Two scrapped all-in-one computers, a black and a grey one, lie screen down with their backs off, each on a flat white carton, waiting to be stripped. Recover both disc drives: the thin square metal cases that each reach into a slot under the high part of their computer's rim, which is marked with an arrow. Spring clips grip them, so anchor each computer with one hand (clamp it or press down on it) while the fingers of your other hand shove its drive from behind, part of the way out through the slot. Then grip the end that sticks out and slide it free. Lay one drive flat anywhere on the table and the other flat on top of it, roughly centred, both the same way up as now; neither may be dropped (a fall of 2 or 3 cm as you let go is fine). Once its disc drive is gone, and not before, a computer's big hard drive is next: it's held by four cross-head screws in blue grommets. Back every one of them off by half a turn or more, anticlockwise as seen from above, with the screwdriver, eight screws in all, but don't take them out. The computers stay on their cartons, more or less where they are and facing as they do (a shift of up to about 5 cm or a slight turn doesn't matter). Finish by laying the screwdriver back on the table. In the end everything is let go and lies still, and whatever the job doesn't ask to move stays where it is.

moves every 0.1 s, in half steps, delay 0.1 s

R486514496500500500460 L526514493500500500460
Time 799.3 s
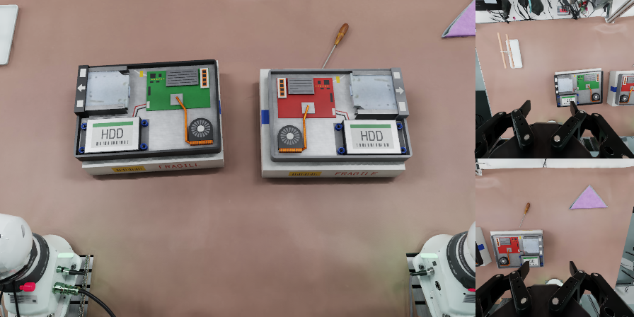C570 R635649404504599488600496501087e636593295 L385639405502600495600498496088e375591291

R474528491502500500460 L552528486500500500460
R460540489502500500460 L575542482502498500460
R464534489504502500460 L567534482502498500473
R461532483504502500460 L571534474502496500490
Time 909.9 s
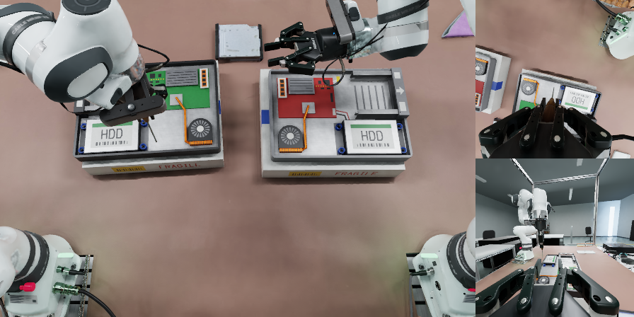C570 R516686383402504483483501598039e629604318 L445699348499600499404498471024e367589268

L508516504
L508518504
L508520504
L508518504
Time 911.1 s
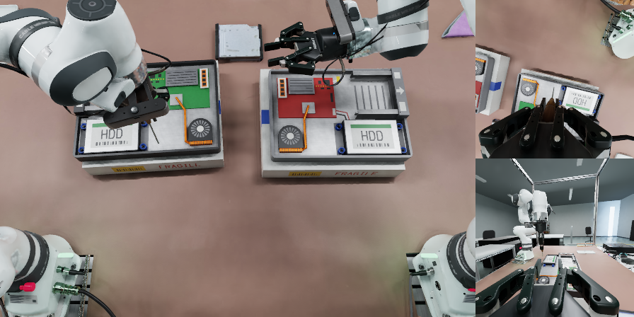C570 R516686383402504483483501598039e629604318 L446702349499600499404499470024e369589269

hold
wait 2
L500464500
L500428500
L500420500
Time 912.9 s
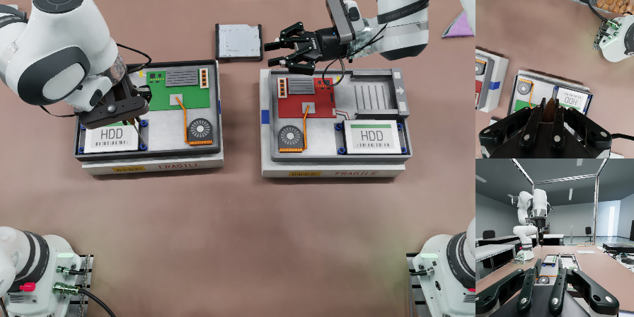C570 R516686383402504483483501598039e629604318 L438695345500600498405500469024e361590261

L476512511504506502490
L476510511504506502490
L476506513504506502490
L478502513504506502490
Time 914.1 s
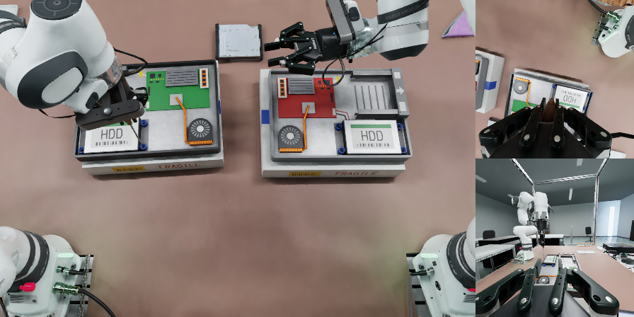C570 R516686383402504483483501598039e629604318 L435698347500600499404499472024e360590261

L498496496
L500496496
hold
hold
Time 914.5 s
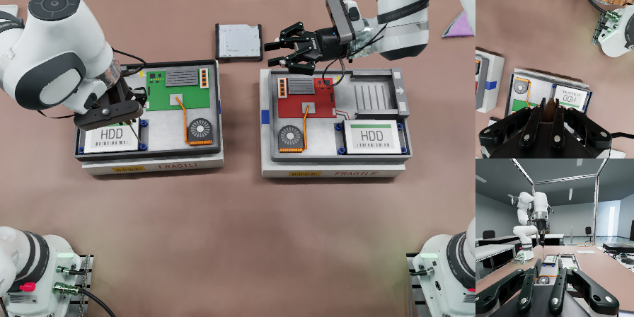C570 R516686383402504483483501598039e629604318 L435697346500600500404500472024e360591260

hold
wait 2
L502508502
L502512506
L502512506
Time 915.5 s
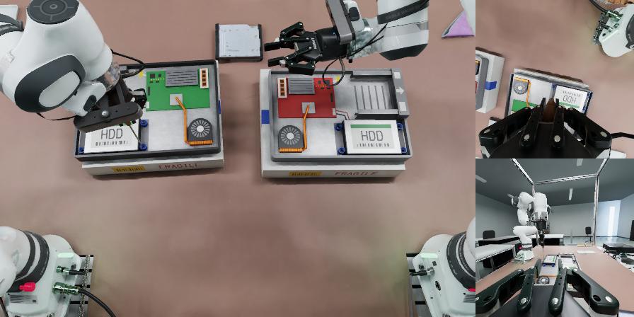C570 R516686383402504483483501598039e629604318 L434699346500600500404500472024e359591260

L502520506
L502522508
L504518508
L504516508
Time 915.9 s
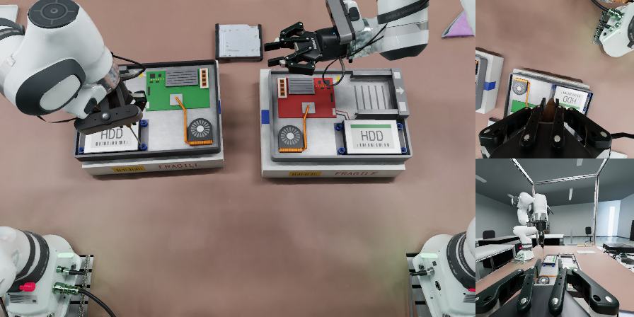C570 R516686383402504483483501598039e629604318 L434700346501600501404501472024e359591260

L504512510
L504510510
L504510510
L504510510
L504510510
L504508510
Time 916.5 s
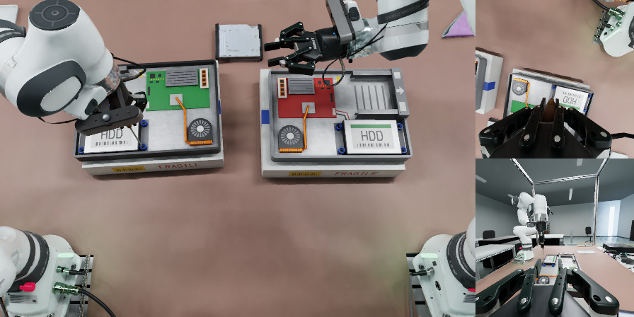C570 R516686383402504483483501598039e629604318 L434701346500600501404501472024e360591261

L504504508
L502498508
L502496506
L500494502
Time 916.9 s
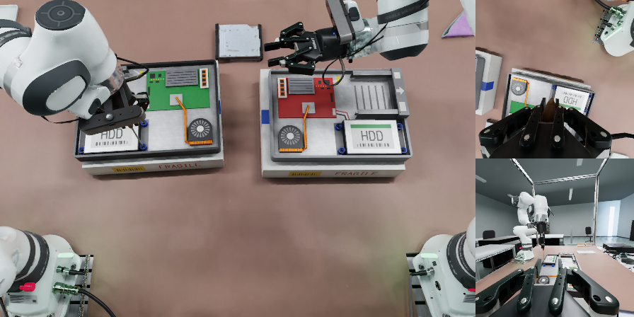C570 R516686383402504483483501598039e629604318 L435702347500600500404500472024e361590262

L498496500
L498498496
L498498496
L498498496
L498498496
L498498496
L498498496
L498498496
L498498496
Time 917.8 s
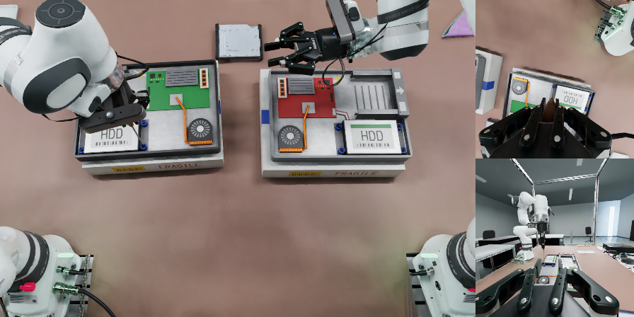C570 R516686383402504483483501598039e629604318 L435702347500600500404500472024e362590263

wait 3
L500498498
L502502496
L500514492500500500490
L498524490498500502490
L494540488
L492554486496500504490
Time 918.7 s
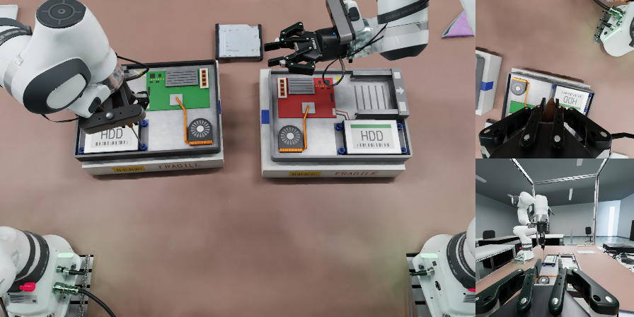C570 R516686383402504483483501598039e629604318 L434703346499600499404499472024e362590263

L494556488
L492568486496500504490
L489578482494500506490
L487584480492500506490
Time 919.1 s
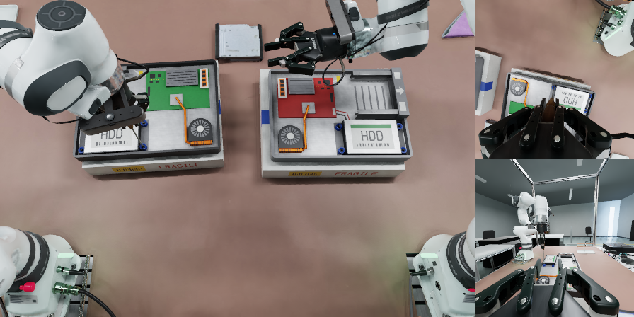C570 R516686383402504483483501598039e629604318 L435703347500600500404500472024e362590263

L485590478492500508490
L489590474492484508490
L495590470492468508490
L495588470494420508490
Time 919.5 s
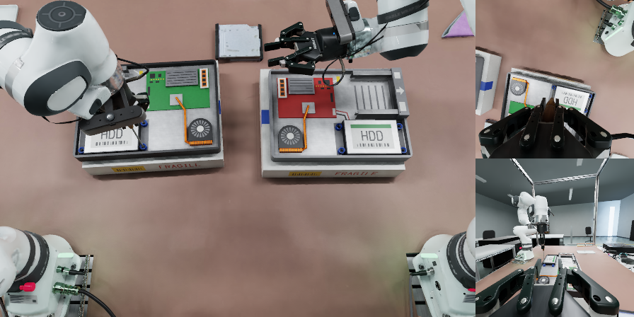C570 R516686383402504483483501598039e629604318 L435703347500600500405500468024e362590262

L495588470494382510490
L495586470494354510490
L495586470494342508490
L493584472494336506490
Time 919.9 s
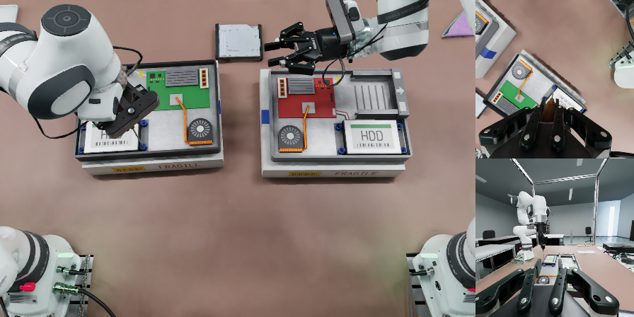C570 R516686383402504483483501598039e629604318 L435703346497600501442499419024e364590261

L493584472494332504490
L493582472494330502490
L491580472494328502490
L491578472494328502490
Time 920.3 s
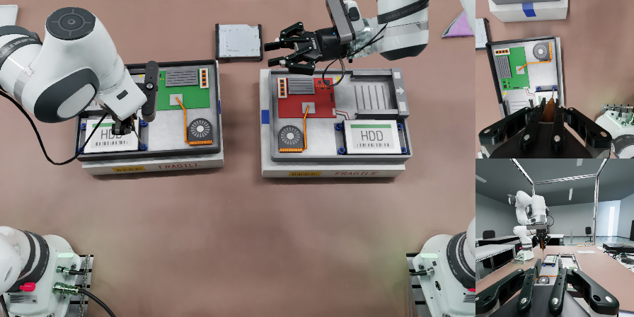C570 R516686383402504483483501598039e629604318 L436703346497600501519502402024e368590258

L489576472494328504490
L489574470494326504490
L487572468494326504490
L487570466494324502490
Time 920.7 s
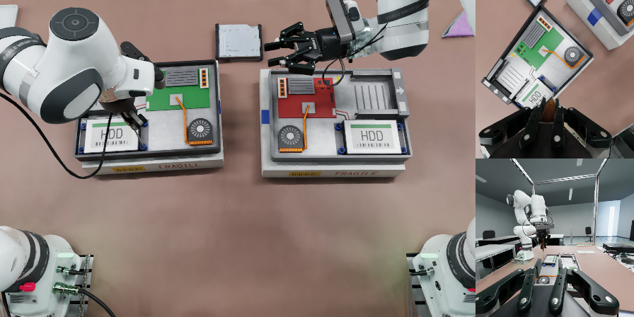C570 R516686383402504483483501598039e629604318 L436703347497600502584504446024e372590256

L487568464492324502490
L487566462492322502490
L489566460492322502490
L493564458494322500490
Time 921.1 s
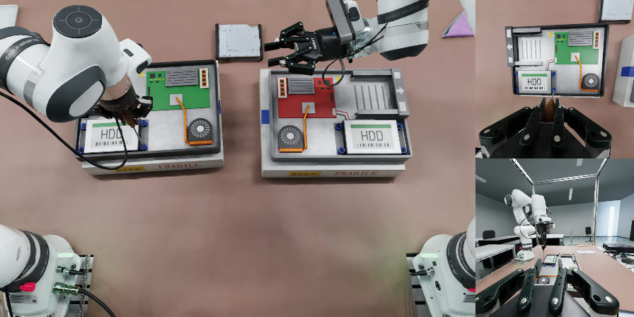C570 R516686383402504483483501598039e629604318 L435703348496600502596503526024e377591253

L495562458494324500490
L497560460494324500490
L497558462496324500490
L497558464494374500490
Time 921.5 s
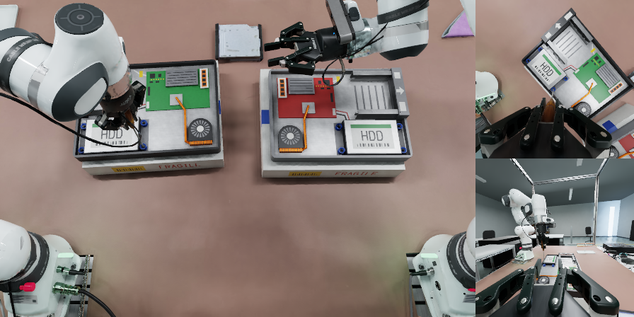C570 R516686383402504483483501598039e629604318 L435703347496600501543501590024e381592251

L495558466492424498490
L493558468490462498490
L493558468490478498490
L500500500500500500490
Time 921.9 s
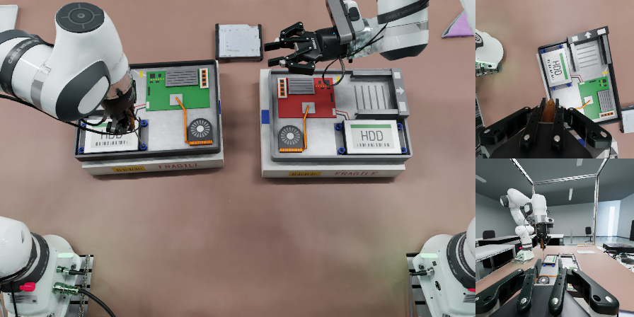C570 R516686383402504483483501598039e629604318 L435703347496600501517500599024e383593249

L500500500500500500490
hold
hold
hold
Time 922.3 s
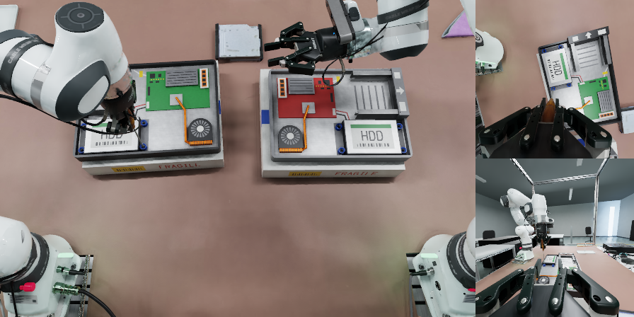C570 R516686383402504483483501598039e629604318 L435703347496600501517500598024e384593249

hold
hold
hold
hold
hold
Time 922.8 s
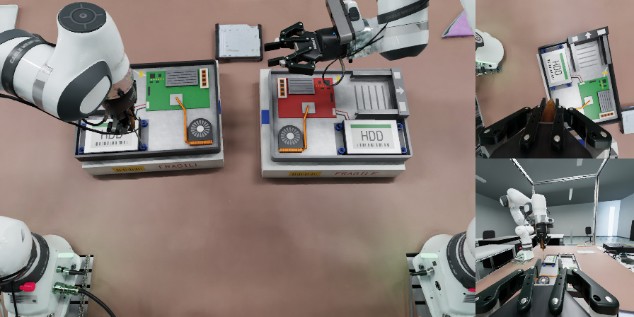C570 R516686383402504483483501598039e629604318 L436703347495600501518500598024e384593249

hold
hold
hold
hold
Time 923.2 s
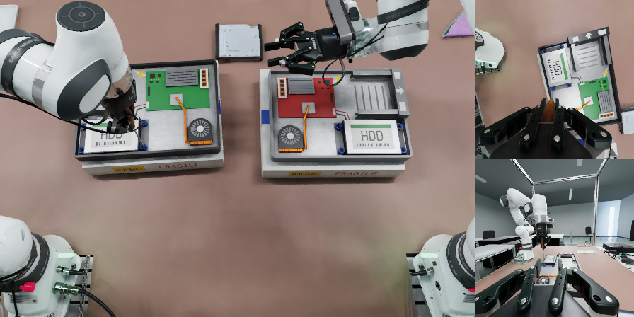C570 R516686383402504483483501598039e629604318 L435703347495600500517500599024e384593248

hold
L500458498500500494490
L500416498498500488490
L500410498500500488490
L502418500500500492490
L503452528500514494490
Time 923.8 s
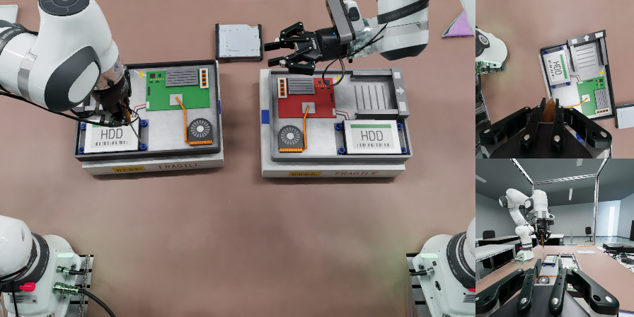C570 R516686383402504483483501598039e629604318 L434693348499600500517500599024e384594245

L504480556498528496490
L502496560496528498490
L498506576496530498490
L501512584496530500490
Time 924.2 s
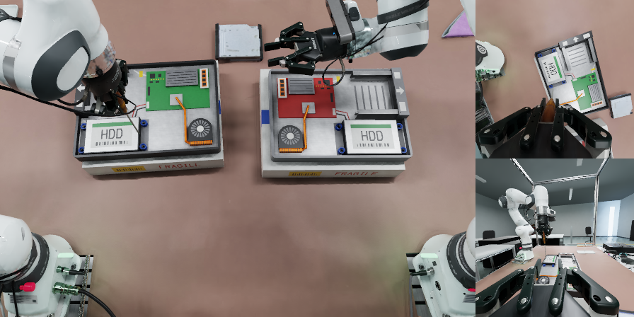C570 R516686383402504483483501599039e629604318 L433689352501600502529498596024e383594246

L505514586496530500490
L506514576494526500490
L508514558496566502490
L509514542498606502490
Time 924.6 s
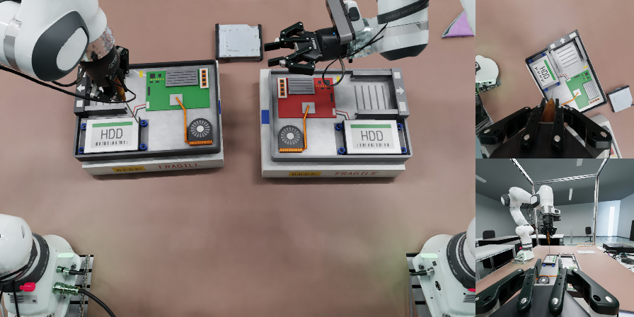C570 R516686383402504483483501599039e629604318 L432689360501600501546499589024e383592253

L511512532498636502490
L513512522500650502490
L515514518500654502490
L515516518500658502490
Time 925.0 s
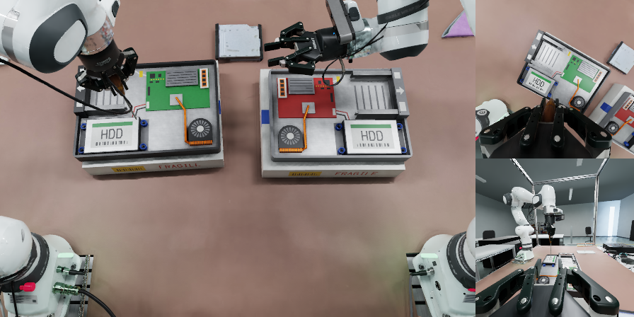C570 R516686383402504483483501599039e629604318 L432689362501600500594499535024e381591256

L513520518500654502490
L511522518500612502490
L511526518500614502490
L509526518502626504490
